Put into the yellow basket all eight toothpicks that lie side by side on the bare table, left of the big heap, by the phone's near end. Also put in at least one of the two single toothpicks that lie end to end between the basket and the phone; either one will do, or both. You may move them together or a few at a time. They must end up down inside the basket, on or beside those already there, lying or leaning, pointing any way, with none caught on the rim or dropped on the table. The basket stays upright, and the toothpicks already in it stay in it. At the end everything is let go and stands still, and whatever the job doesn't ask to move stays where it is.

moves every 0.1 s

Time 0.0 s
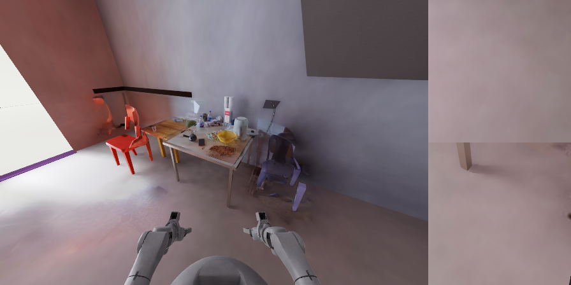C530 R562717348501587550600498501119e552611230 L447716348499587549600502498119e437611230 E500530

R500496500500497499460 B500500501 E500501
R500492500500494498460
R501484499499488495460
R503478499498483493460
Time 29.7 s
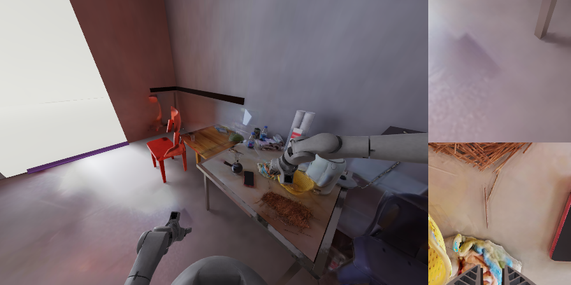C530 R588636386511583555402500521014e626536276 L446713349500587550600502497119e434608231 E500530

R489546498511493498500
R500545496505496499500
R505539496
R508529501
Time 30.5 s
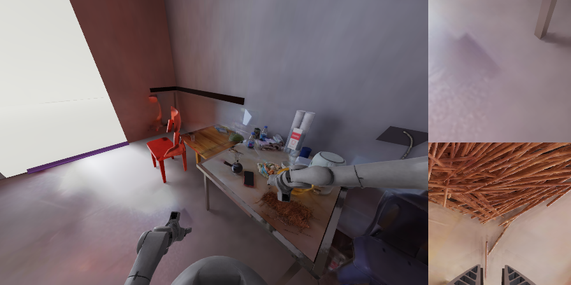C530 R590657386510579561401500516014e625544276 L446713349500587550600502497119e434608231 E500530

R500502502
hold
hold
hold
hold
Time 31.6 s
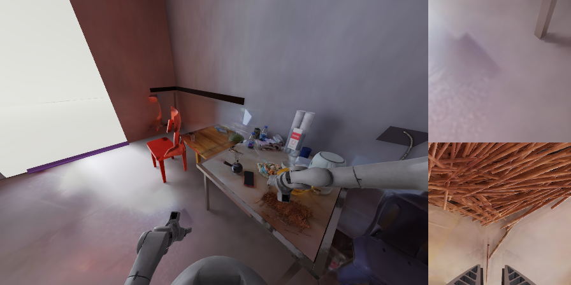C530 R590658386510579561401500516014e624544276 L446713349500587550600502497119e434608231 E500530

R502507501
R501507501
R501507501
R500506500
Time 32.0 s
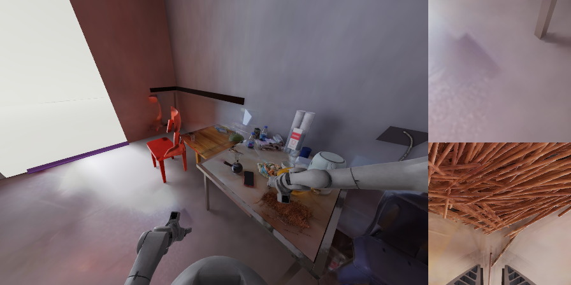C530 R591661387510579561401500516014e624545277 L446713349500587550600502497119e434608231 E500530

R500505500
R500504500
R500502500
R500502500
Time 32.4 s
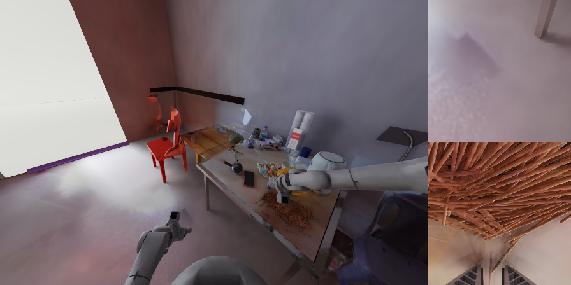C530 R591662387510579561401500516014e624546277 L446713349500587550600502497119e434608231 E500530

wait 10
R500501501500500500492
R500501500500500500492
hold
R500500500500500500505
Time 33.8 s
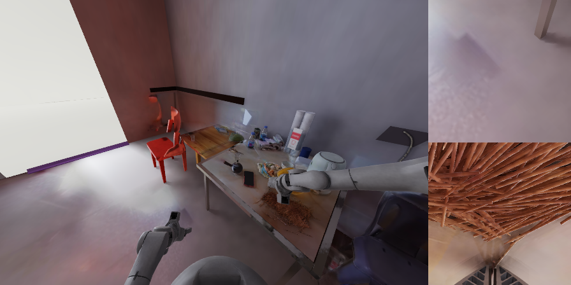C530 R591662387510579561401500515002e624546277 L446713349500587550600502497119e434608231 E500530

R500500500500500500505
hold
hold
R500501500
hold
R500502500
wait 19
R500502500500500500496
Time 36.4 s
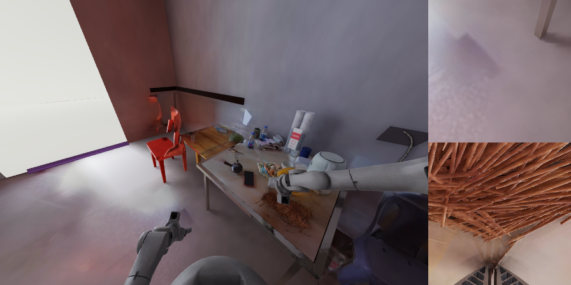C530 R591662387510578561401500516002e624546277 L446713349500587550600502497119e434608231 E500530

hold
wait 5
R500499500
R500498500
R498493499
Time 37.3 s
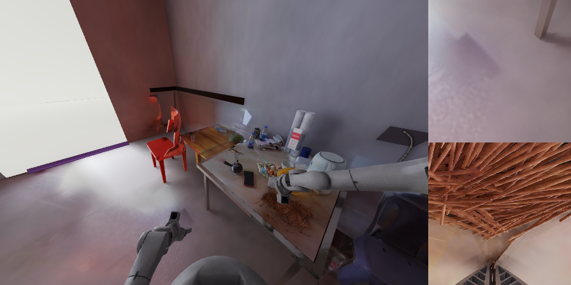C530 R591661387509578562401500516001e624546277 L446713349500587550600502497119e434608231 E500530

R495489498
R494488497
R493488497
R496493498
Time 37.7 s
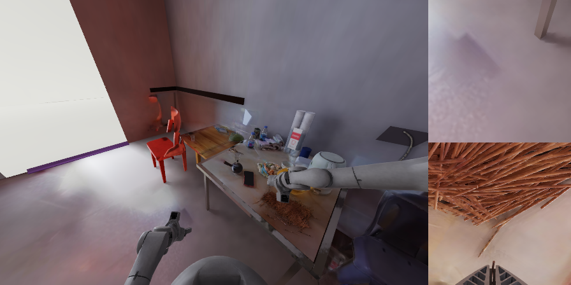C530 R588657386510578562401500515001e624544276 L446713349500587550600502497119e434608231 E500530

R499497499
hold
hold
hold
hold
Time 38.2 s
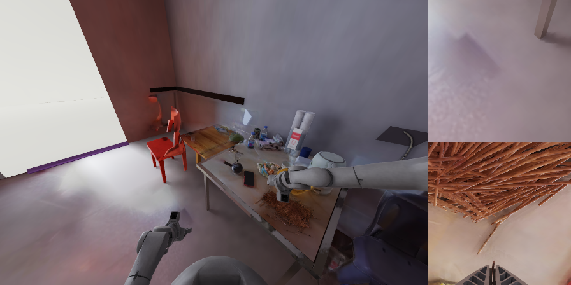C530 R588656386510578562401500515001e625544276 L446713349500587550600502497119e434608231 E500530

hold
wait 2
R499495500
R499489501
R498479502
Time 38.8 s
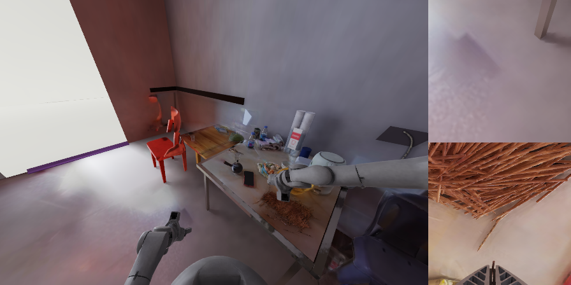C530 R588654385510579561401500515001e625543275 L446713349500587550600502497119e434608231 E500530

R498471502
R498459503498501501500
R499452503496502501500
R515450504495502501500
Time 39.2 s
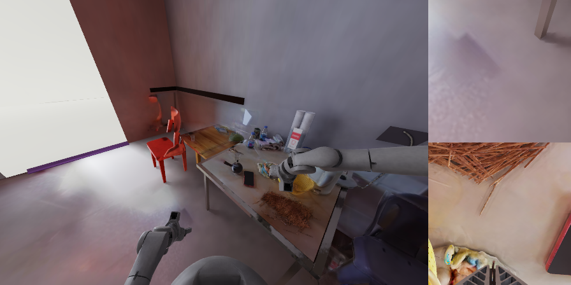C530 R588638384510582556402500517001e627538273 L446713349500587550600502497119e434608231 E500530

R531455502493502502500
R549471502493504502500
R556486501493504501500
R560499499492504501500
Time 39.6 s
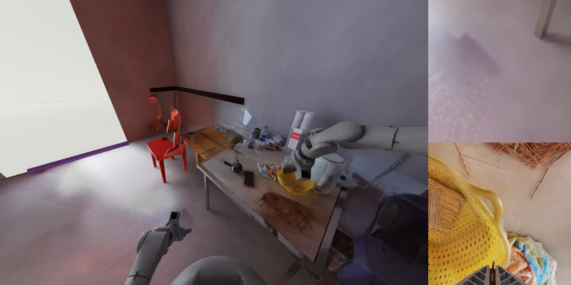C530 R607629383510588546402500522001e628534271 L446713349500587550600502497119e434608231 E500530

R559504499492503502500
R547523498494502501500
R537538500497501500500
R519549497
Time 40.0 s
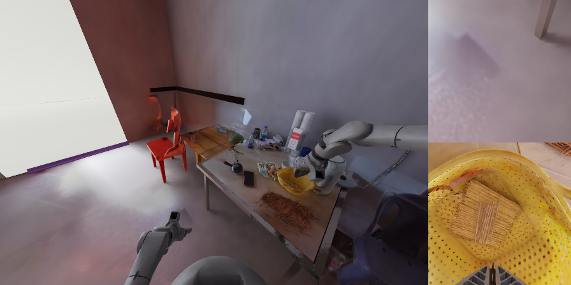C530 R624639383509591540403499524001e627534273 L446713349500587550600502497119e434608231 E500530

R509548499
R502540499
R502533499
R501522500
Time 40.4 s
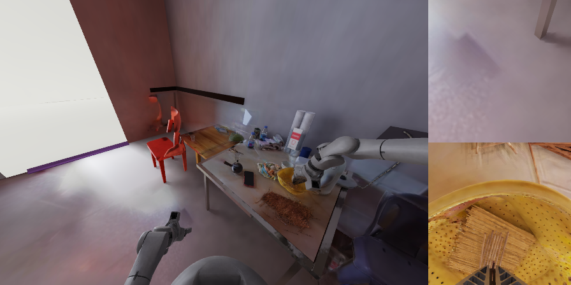C530 R625653382509591539403499524001e626538276 L446713349500587550600502497119e434608231 E500530

R501514500
R501507502
R502504502
R502502502
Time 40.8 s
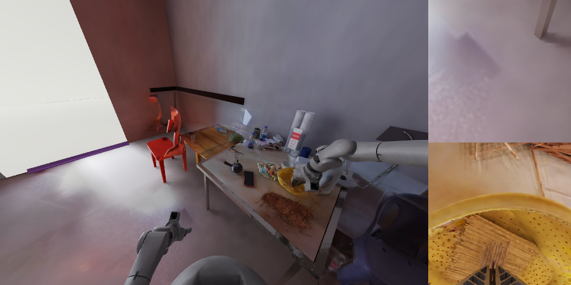C530 R624655382509592539403499524001e625539277 L446713349500587550600502497119e434608231 E500530

R502502501
R501501501
R501501502
hold
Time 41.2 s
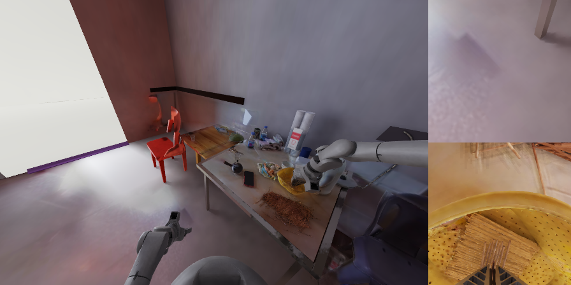C530 R625655382509591540403500524001e625539277 L446713349500587550600502497119e434608231 E500530

hold
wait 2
R500501500500500500520
R500501500500500500520
R500501500500500500514
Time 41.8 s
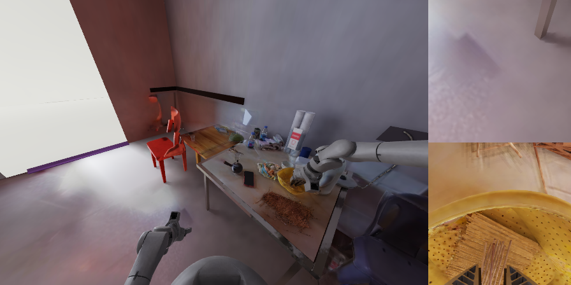C530 R625655382510591540403500524018e625539277 L446713349500587550600502497119e434608231 E500530

hold
hold
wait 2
R500496500
R500490500
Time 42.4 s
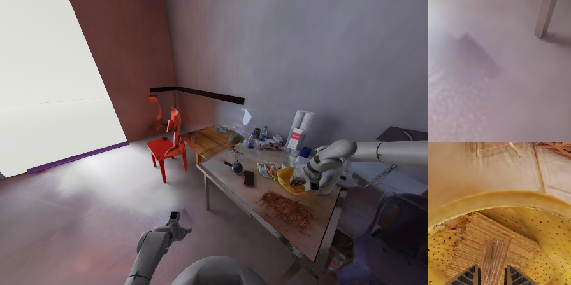C530 R625655382509591540403499524018e625538276 L446713349500587550600502497119e434608231 E500530

R500479499
R500471499
R499461498
R497454496
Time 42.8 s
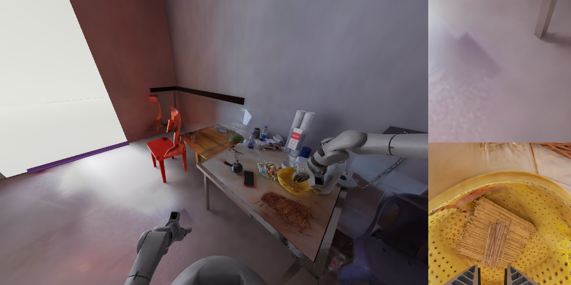C530 R625643381510591539403500524018e627536273 L446713349500587550600502497119e434608231 E500530

R497459497
R497466497
R498478497
R498485499
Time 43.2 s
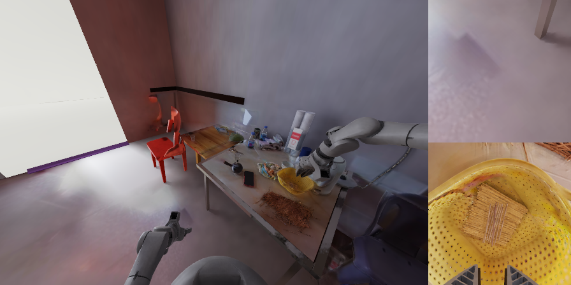C530 R625632380510591540403500524018e628533270 L446713349500587550600502497119e434608231 E500530

R499493500
R499496500
R498498500
R499498500
R499498500
R499498500
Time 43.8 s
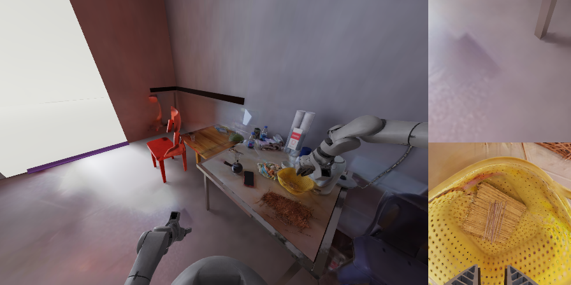C530 R624631379510591540403500524018e628533270 L446713349500587550600502497119e434608231 E500530

hold
hold
hold
hold
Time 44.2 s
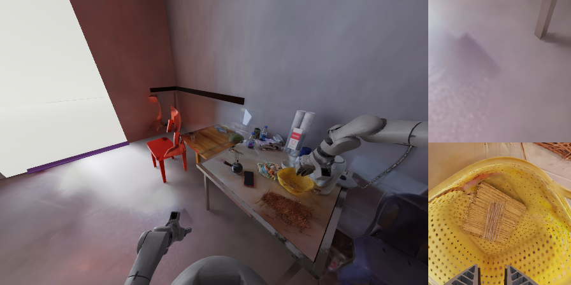C530 R624631379510591540403500524018e628533270 L446713349500587550600502497119e434608231 E500530

hold
hold
hold
hold
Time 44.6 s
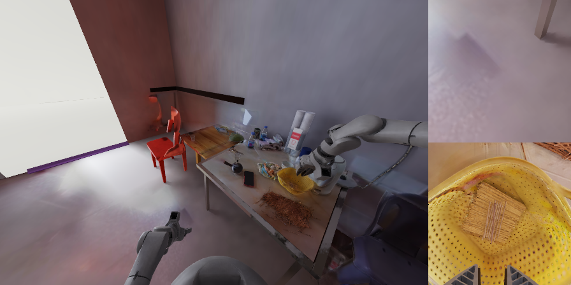C530 R624631379510591540403500524018e628533270 L446713349500587550600502497119e434608231 E500530

hold
hold
hold
hold
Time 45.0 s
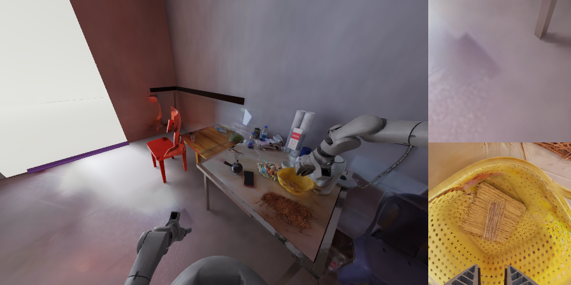C530 R624631379510591540403500524018e628533270 L446713349500587550600502497119e434608231 E500530

done
